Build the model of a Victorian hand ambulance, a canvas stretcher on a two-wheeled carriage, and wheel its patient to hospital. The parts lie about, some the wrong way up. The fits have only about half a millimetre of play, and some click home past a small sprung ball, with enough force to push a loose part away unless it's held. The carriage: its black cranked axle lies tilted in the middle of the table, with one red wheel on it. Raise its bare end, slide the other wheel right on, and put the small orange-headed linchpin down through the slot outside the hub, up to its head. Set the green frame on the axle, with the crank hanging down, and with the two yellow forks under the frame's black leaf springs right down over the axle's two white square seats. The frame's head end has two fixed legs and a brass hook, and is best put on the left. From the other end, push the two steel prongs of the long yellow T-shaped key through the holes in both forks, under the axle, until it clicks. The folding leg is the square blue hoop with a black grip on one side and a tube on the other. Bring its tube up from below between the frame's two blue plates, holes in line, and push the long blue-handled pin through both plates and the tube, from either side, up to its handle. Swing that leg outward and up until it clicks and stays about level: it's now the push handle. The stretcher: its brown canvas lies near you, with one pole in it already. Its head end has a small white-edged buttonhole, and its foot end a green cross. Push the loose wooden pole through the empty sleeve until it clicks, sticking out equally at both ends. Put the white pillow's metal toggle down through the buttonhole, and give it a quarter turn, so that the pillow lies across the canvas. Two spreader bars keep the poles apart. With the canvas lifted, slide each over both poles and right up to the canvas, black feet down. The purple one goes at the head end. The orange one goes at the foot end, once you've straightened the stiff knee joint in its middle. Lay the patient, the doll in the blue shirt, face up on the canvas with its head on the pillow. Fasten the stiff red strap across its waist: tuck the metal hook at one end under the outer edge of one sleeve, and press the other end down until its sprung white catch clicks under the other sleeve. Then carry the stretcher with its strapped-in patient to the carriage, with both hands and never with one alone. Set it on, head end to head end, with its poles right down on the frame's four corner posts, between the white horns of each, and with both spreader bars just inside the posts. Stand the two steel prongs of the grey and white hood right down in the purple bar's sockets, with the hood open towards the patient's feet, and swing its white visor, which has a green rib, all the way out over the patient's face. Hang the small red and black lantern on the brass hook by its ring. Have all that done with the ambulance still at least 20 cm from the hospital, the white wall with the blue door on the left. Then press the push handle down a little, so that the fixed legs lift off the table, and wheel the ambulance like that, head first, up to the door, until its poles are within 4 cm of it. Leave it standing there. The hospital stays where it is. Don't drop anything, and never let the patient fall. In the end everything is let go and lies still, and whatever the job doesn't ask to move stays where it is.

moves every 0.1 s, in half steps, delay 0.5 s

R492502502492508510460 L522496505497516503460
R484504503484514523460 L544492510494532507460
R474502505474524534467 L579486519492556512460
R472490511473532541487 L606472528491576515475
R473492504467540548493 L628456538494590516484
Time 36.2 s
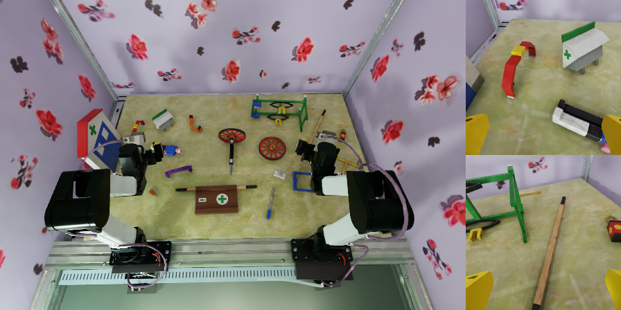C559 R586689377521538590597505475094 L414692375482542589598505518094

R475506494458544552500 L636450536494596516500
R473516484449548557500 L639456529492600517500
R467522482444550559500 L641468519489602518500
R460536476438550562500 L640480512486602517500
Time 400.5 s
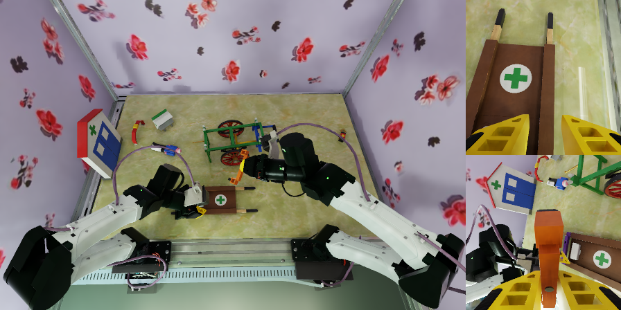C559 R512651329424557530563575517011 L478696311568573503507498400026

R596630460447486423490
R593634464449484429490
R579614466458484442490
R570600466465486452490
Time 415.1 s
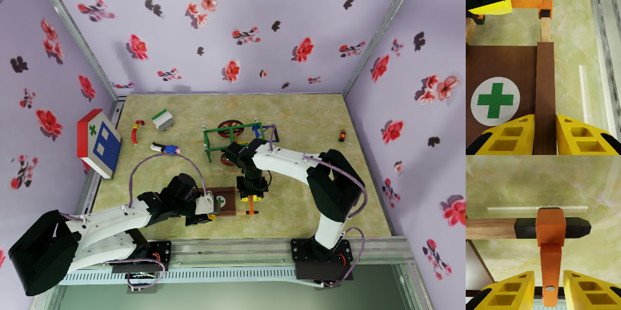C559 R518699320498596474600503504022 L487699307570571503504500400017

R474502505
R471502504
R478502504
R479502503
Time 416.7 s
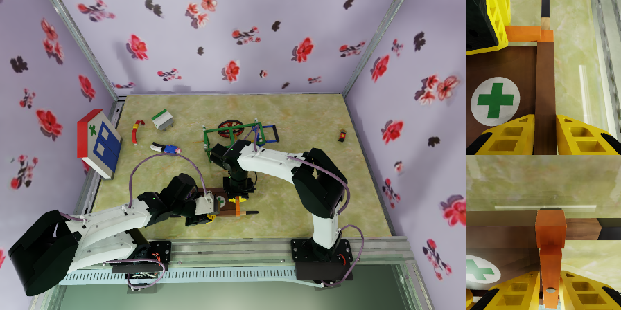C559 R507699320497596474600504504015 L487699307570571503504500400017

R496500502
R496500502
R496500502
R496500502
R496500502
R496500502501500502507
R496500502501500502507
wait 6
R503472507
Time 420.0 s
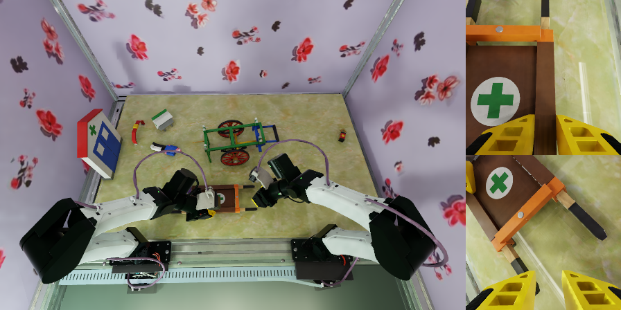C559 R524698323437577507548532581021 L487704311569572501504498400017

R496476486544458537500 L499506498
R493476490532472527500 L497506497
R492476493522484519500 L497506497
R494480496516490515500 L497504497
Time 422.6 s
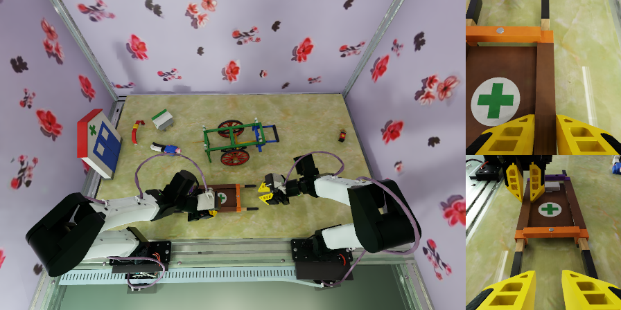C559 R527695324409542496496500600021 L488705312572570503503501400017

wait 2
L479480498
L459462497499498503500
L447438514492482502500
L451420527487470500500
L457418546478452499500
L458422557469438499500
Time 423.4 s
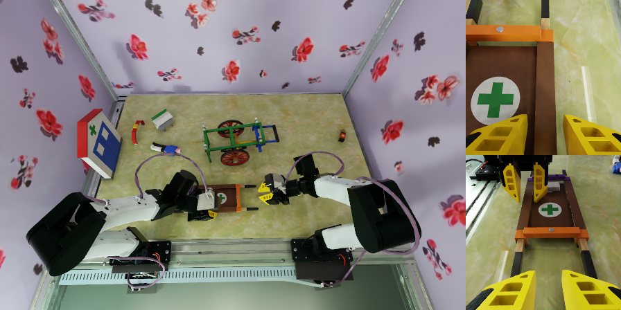C559 R527695324409542496496500600021 L488705312572570503503500400029

L454434563462426500500
L450442569461418502500
L448446574462414504500
L448450579464412503500
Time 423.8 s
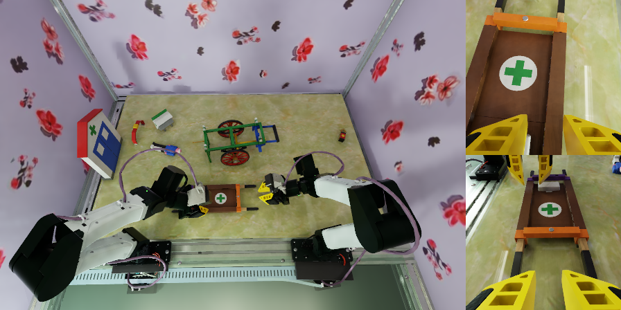C559 R527695324410542496496500600021 L479696316569572510518496402029

L445458582464410503500
L443468581463408506500
L443472581465408505500
L442472584468408506500
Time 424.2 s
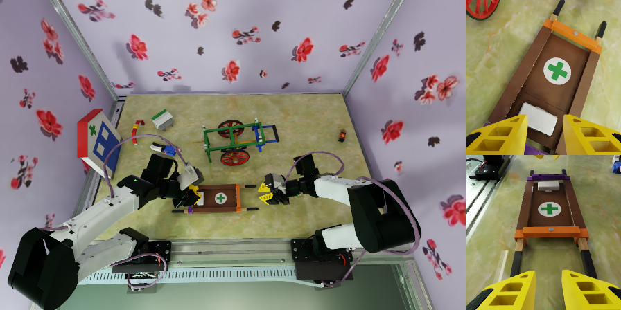C559 R527695324410543496496500600021 L472688326563575520552479417029

L440476585468406506500
L437480584468406506500
L437486582468406506500
L436490580468406508500
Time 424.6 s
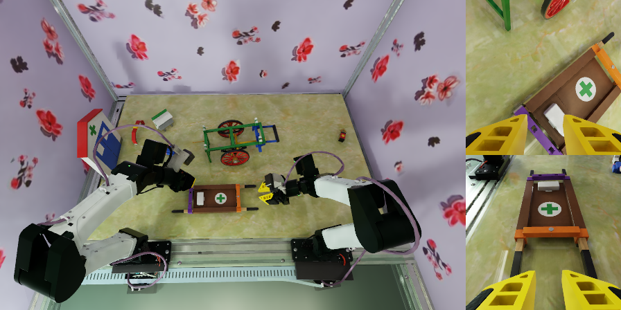C559 R527695324410543496496500600021 L465684337550582529581468451029

L435496578468406508500
L435500578469406510500
L433506575469406510500
L432510573467406511500
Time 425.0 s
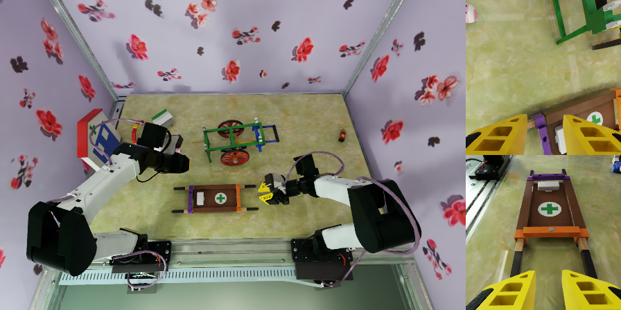C559 R527695324410543496496500600021 L457683349534589530594465496029

L433516569467406511500
L432522567466406511500
L432530562466408511500
L434538557464410512500
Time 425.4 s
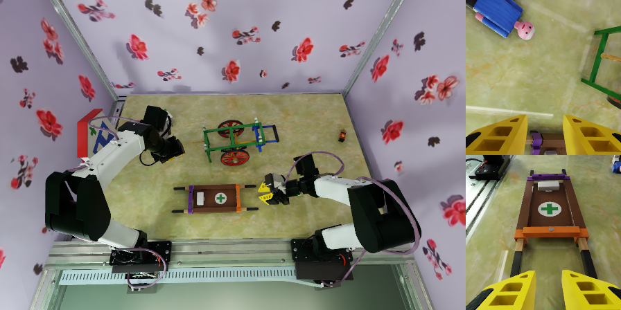C559 R527695324410543496496500600021 L450685361520595524587472541029

L442538542468422512500
L449536528473434513500
L463518506481456511500
L472504497487474510500
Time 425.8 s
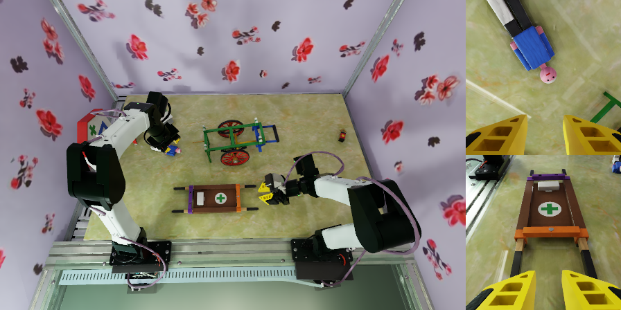C559 R527695324410543496496500600021 L442689374509599514561483577029

L479494492493486510500
L482492495496490511500
L481494498498492510500
L481494498498494510500
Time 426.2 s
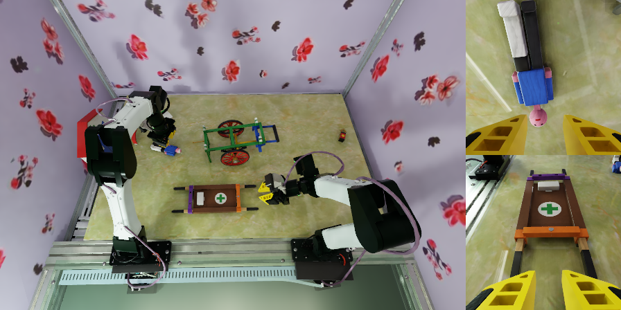C559 R527695324410543496496500600021 L437697382505600502533496594029

L485496500497496508500
L489496501498498505500
L494500501
L497506497
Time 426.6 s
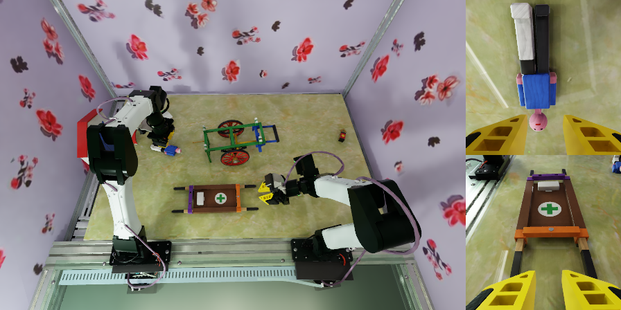C559 R527695324410543496496500600021 L436696381504600500529499596029

L499506498
hold
hold
hold
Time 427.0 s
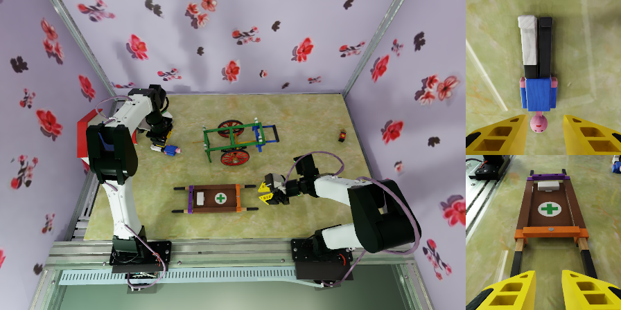C559 R527695324410543496496500600021 L434695381501600500527500596029

hold
L501500502502500499537
L501500502502500499537
L500500500500500500520
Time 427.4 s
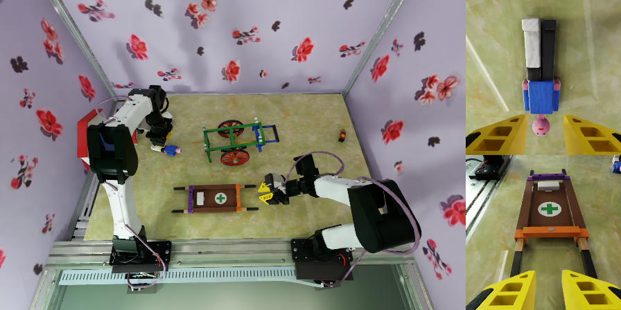C559 R527695324410543496496500600021 L434696381501600499527501596029

hold
hold
hold
L503522497
L505540496
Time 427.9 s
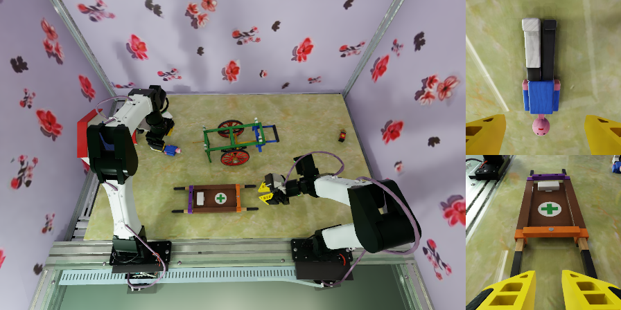C559 R527695324410543496496500600021 L434696381501600499527501596066

L506550493
L505550497
L507544506
L508538507506500499500
L509534505
L509530505
L507526506
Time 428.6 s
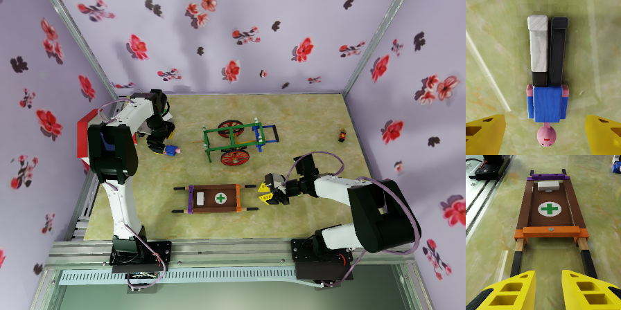C559 R527695324410543496496500600021 L434701379500600497527503596066

L507526506
L507530501
L507528501
L507522501
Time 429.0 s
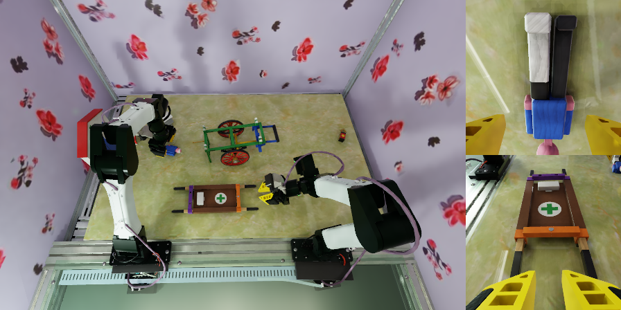C559 R527695324410543496496500600021 L434706379501600498527502596066

L507514501
L508512498
L508510498
L505508497
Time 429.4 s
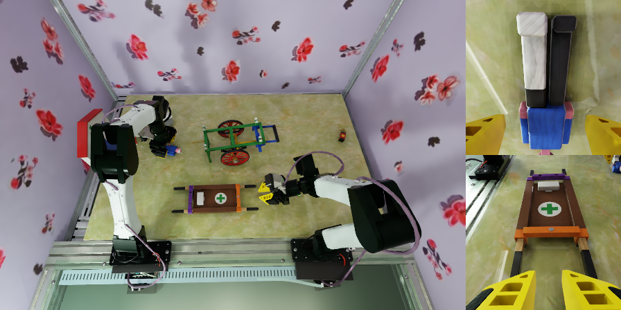C559 R527695324410543496496500600021 L434708379501600499527501596066

L503504501
L503504501
hold
hold
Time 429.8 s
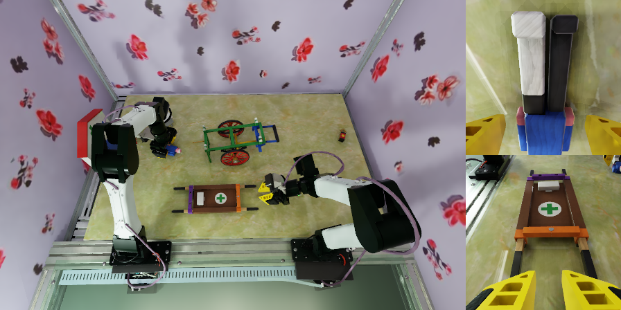C559 R527695324410543496496500600021 L434709379501600499527501596066

hold
hold
hold
L502500499500502500460
